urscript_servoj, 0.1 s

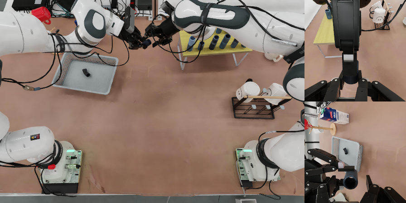R joints 27 23 16 -99 50 141 5, 513 46 308, -2 71 -70, 1 -70 -71, 65. L joints 14 18 -52 -117 -44 147 89, 513 69 293, 1 -71 -70, -100 -2 0, 30. Camera -91 18 1046, 36 1 -93, 0 -100 -1
servoj([0.4632, 0.3952, 0.2852, -1.7261, 0.8655, 2.4667, 0.0876]) # right
rq_move(67) # right
servoj([0.2412, 0.3065, -0.9058, -2.0349, -0.7649, 2.5692, 1.5618]) # left
rq_move(170) # left

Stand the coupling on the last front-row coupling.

servoj([0.4624, 0.3901, 0.2861, -1.7320, 0.8651, 2.4669, 0.0888]) # right
servoj([0.2406, 0.2964, -0.9038, -2.0417, -0.7614, 2.5717, 1.5562]) # left
rq_move(255) # left
